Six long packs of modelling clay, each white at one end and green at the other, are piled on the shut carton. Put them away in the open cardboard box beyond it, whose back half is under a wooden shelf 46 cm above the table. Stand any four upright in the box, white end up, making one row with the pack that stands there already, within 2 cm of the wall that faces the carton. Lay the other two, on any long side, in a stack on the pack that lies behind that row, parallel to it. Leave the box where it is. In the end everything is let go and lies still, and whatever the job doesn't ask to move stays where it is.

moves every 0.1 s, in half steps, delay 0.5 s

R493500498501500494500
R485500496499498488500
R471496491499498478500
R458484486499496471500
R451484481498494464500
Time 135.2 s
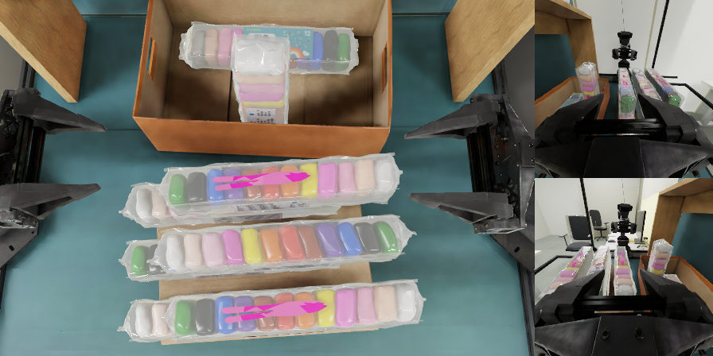C575 R535623287400501500500498600064 L450622288600499501501496400064

R449482475500494463500
R450484472500494460500
R451480471500494460500
R455480469500494460500
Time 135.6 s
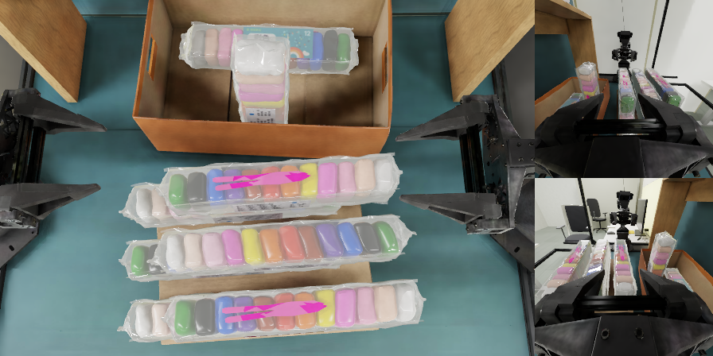C575 R532626287401516500500499600064 L450622288600499501501496400064

R458480466500496463500
R460480462500496463500
R460480460502496462500
R464482454502496462500
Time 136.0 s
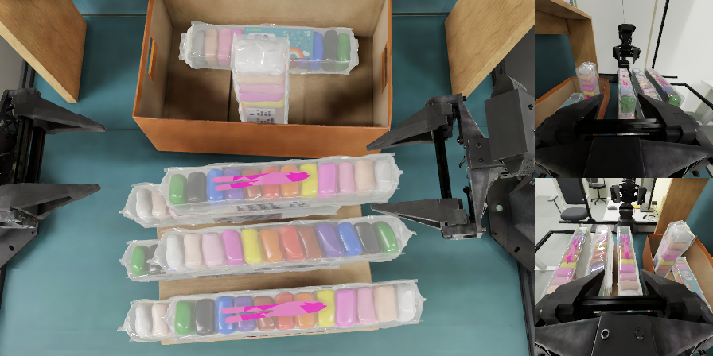C575 R523627283409542497497500600064 L450622288600499501501496400064

R467480452502496462500
R469480448502498462500
R471480447502498462500
R473482443501498464500
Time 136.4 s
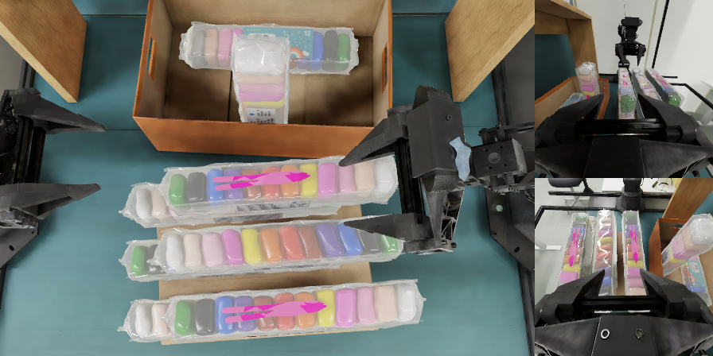C575 R516628278424565496496501600064 L450622288600499501501496400064

R476484441501498464500
R481484437502498462500
R484484437502498462500
R492478456499498478500
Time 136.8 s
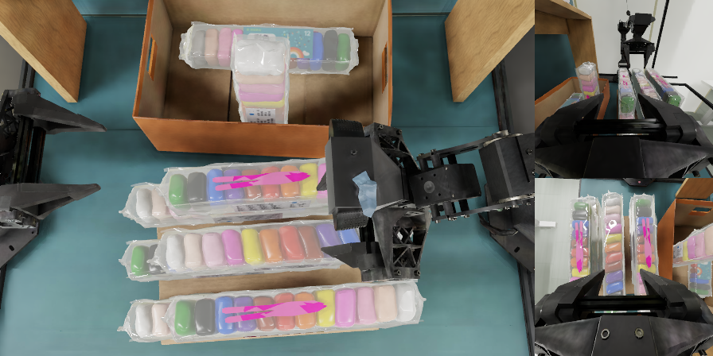C575 R510629270445584497496501600064 L450622288600499501501496400064

R497478462500498483500
R496478464500500483500
R496480458500498480500
R499474468498498491500
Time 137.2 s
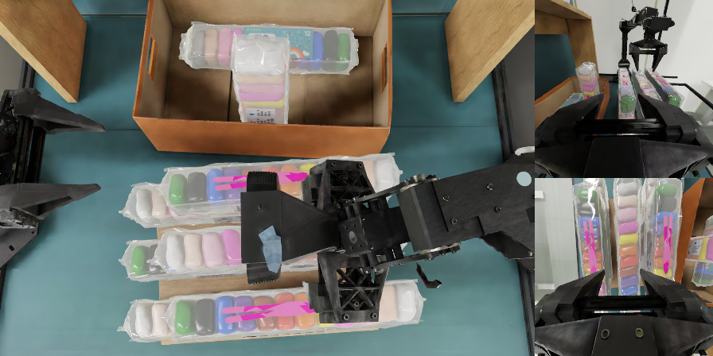C575 R506632261470595499497500600064 L450622288600499501501496400064

R503474473498498494500
R503474478498498494500
R504474475497498492500
R504474475498498494500
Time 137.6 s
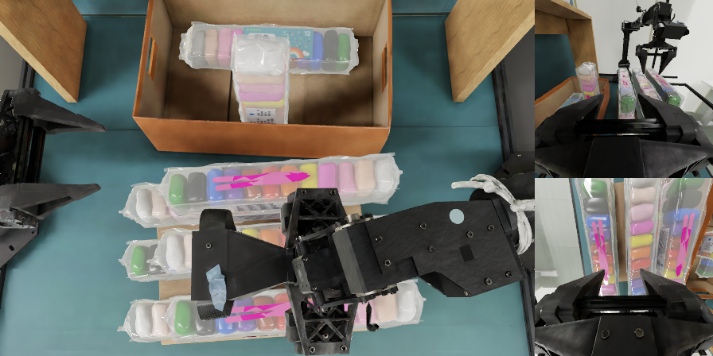C575 R504634256486599501497499600064 L450622288600499501501496400064

R505472476498498494500
R505474476498498494500
R506472478
R507470485
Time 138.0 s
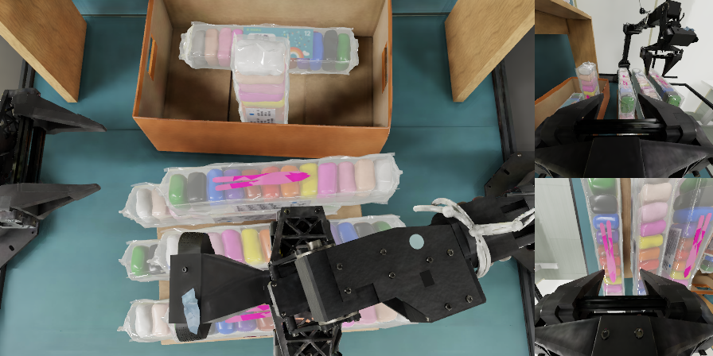C575 R504635253494600501498499600064 L450622288600499501501496400064

R507466490496496505500
R507466492498498507500
R505466494498498507500
R505466494496498508500
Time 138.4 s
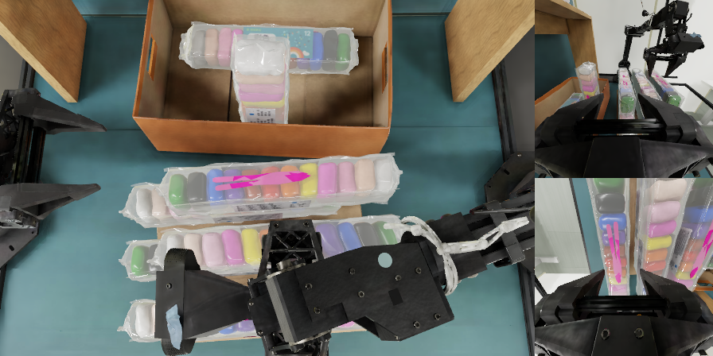C575 R503636250502600502498498600064 L450622288600499501501496400064

R506472495498498507500
R505474496498498507500
R504480499
R503488500
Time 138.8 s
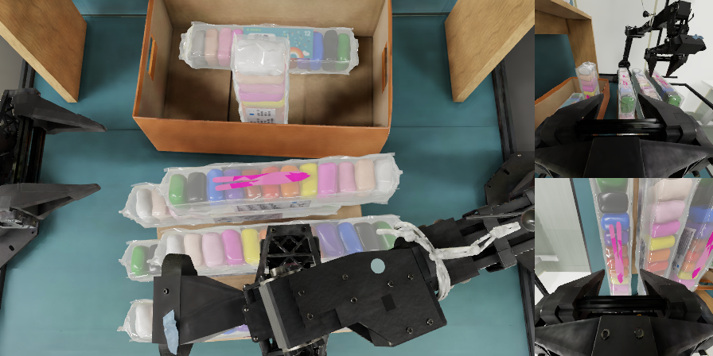C575 R503635249502600502498498600064 L450622288600499501501496400064

R501494502
hold
hold
hold
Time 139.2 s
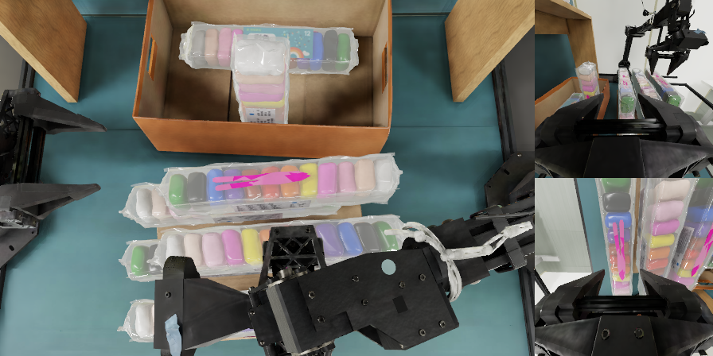C575 R504633248500600501497499600064 L450622288600499501501496400064

R499510498
R498518497500498500500 L503500500
R499542496500496497500 L503500500500500503500
R504560495 L504500499
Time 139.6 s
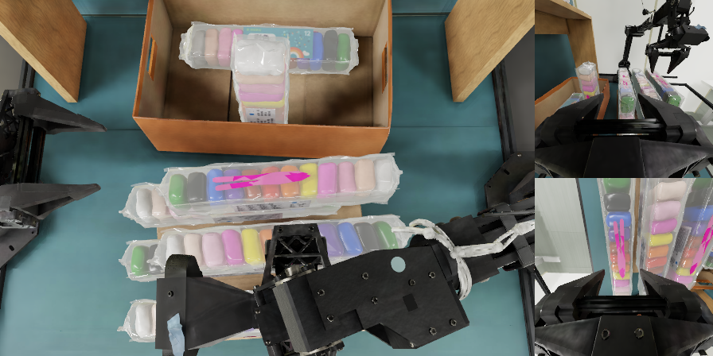C575 R504632248499600500497500600064 L450622288600499501501496400064

R505572496 L506498501
R505574496 L506494501
R506552498 L507492500501500502500
R506530498 L507490500
R506514498 L507490500
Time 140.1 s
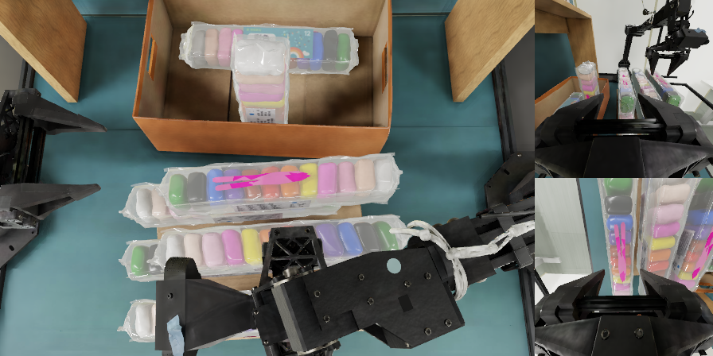C575 R503635248498600500496500600064 L450622288600500501501496400064

R506512498 L507490500
R507512500502498499460 L507490500501500502500
R507514500500498497460 L507488500
R506508498500498497460 L510488500501500502500
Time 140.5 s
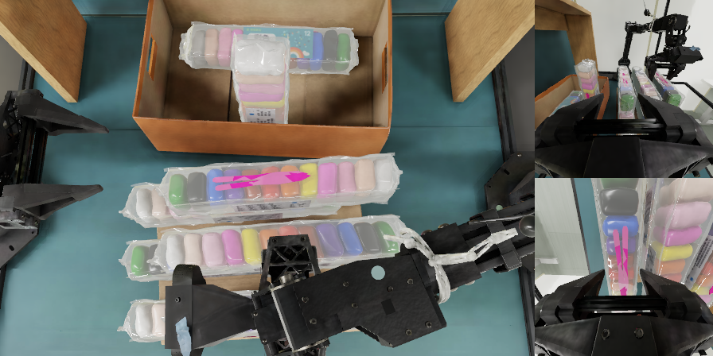C575 R503645248499600500496500600064 L450623288600502501501495400064

R506506498500498497460 L510492500501500504500
R507494500500498497462 L517496500501500512500
R507482500500498497462 L524494499501500514500
R514454502502500499462 L531496502501500519500
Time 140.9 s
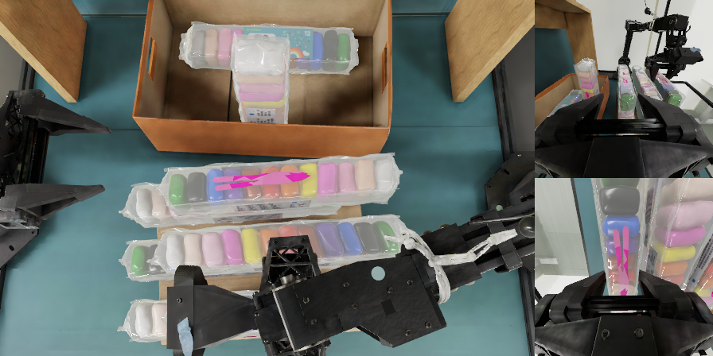C575 R503646248498600500495500600040 L451622288600503501502495400064

R520430503502502503490 L533496501500500520500
R518430504502502506490 L526496501499500518500
R528432511500504507490 L527494503499500518500
R538436522502506506490 L531494502500500520500
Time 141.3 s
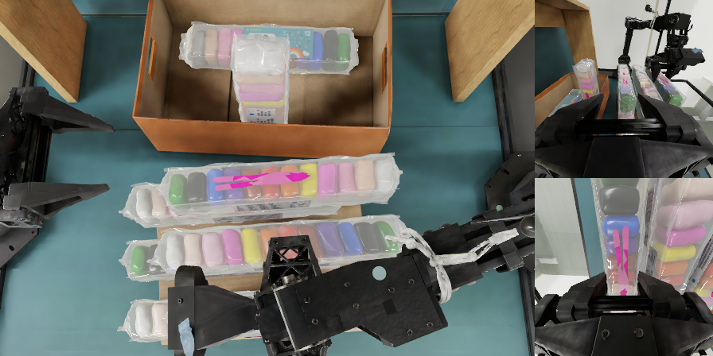C575 R504645248499600500495500600039 L453622288600508501502496400064

R545432531503508508490 L534494502499500523500
R535458524504506502490 L522494503501500514500
R538476534504508499490 L524492505500498517500
R543484545506510498490 L529492506501498522500
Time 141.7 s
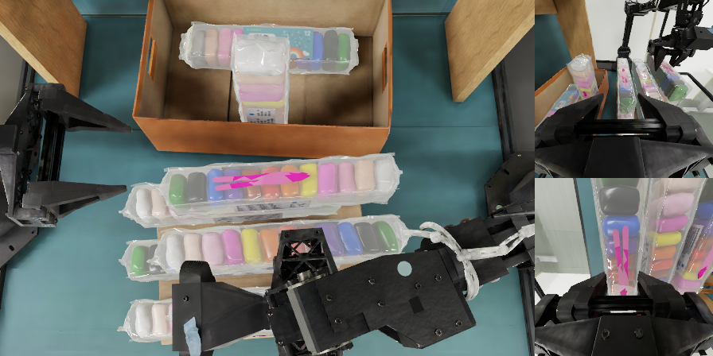C575 R507636249498600501495499600039 L458622288598519501501496400064

R551476559508512497490 L536494506500498527500
R536484548505510496490 L525492504500498517500
R536494553506510495490 L524490505499498518500
R541502562506512495490 L527488503500500520500
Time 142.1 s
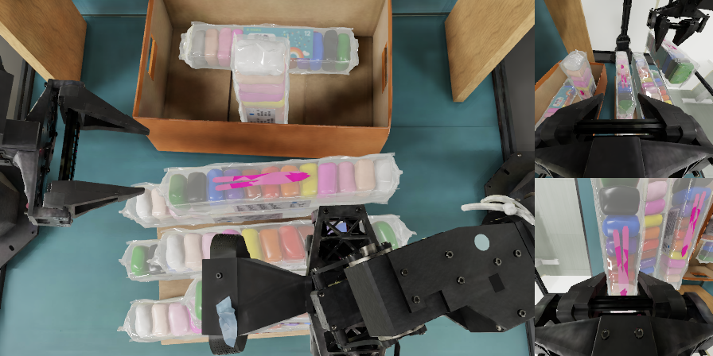C575 R514625252494600502498498600039 L463622287595532500501495400064

R546500573508512494490 L532490504498498524500
R534504557506510495490 L522490503500498517500
R533510558507510492490 L522488503500498517500
R536514563507510492490 L527488503500498520500
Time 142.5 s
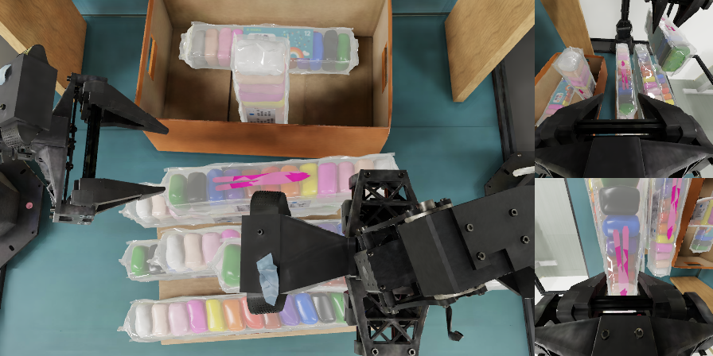C575 R521620260493600505503495600039 L469622287589545500502496400064

R542514574508512491490 L530490500498498524500
R531514562507510492490 L520490500497500517500
R531518559507510492490 L520488500497500517500
R535524564507510490490 L523488501500498520500
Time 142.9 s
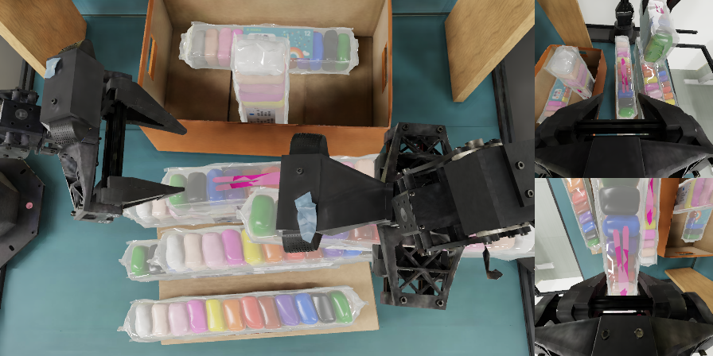C575 R528618270494599508509492599039 L474622287582558500502497400064

R538524576508512491490 L527488500501500524500
R527524560506510491490 L518486501499498516500
R527528560507510490490 L516486498499498516500
R527532564507512490490 L519486499500500520500
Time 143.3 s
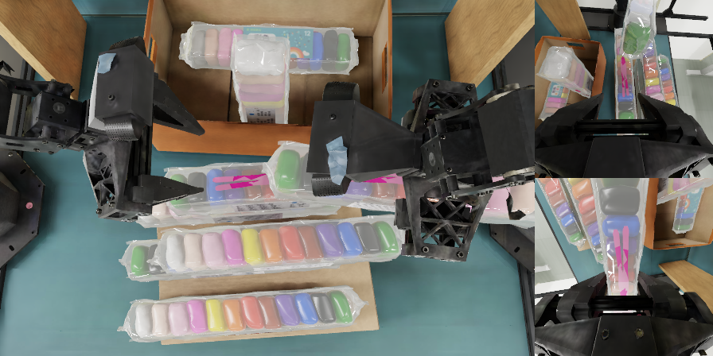C575 R534618281495599511514489598039 L479623287573568499503496400064

R533536575509514488490 L523488498499500523500
R524530559507512490490 L514486499499498516500
R518534561507512490490 L513486498499498516500
R514540567508512487490 L516484495500498520500
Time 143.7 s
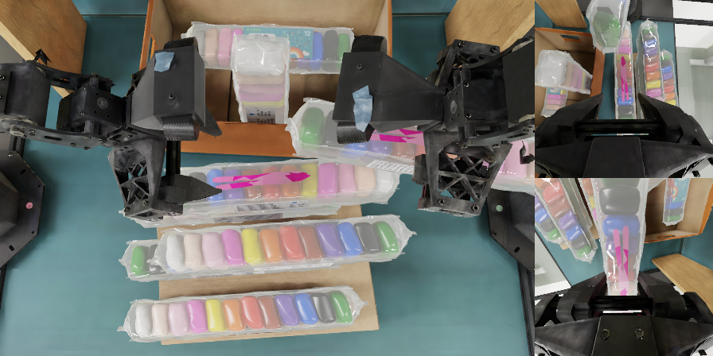C575 R540619292498599515519486597039 L484623287563578500504497400064

R515546581509514486490 L519488496499498523500
R511538562508510487490 L510484497499500516500
R501542562508508487490 L509486498501498514500
R490548567508506487490 L510486497500498517500
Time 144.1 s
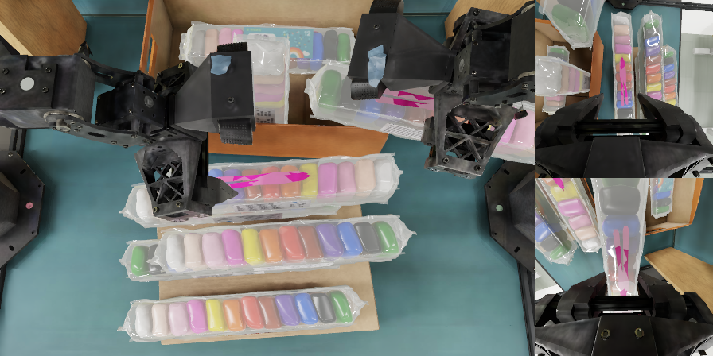C575 R545622302501598519524481595039 L488625287551586499504497400064

R486554579509508486490 L512488496500498520500
R492546563508508487490 L506484498499498513500
R485544561505504486490 L504482499499498513500
R474546566507500485490 L503484498501498514500
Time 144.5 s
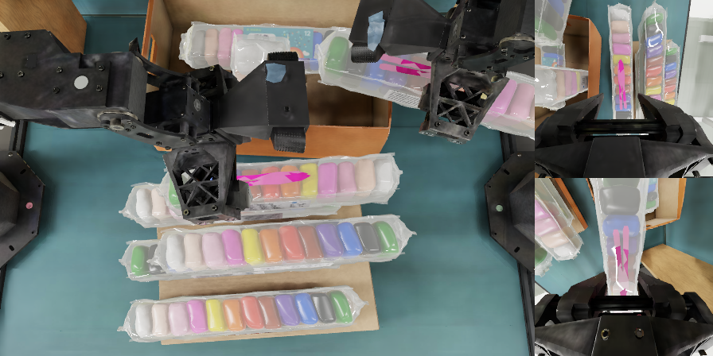C575 R547625313504597524529476593039 L492626286538592499504498400064

R465548578508500487490 L503486498500498517500
R471534561507500490490 L499482498500498510500
R468530561506498491490 L499480498499498508500
R457528564508494491490 L499482498500498510500
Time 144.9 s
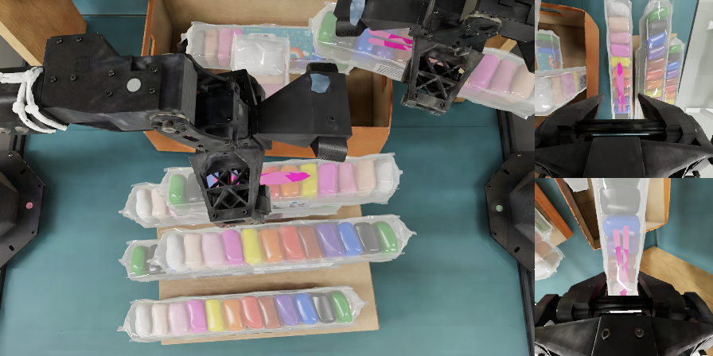C575 R545630324508596528531471590039 L495628285526596500504498400064

R451530576508492491490 L499484498499498513500
R464528559507494492490 L496482498499498508500
R460524557506492491490 L494480499499498506500
R451524561506488491490 L494478499499498506500
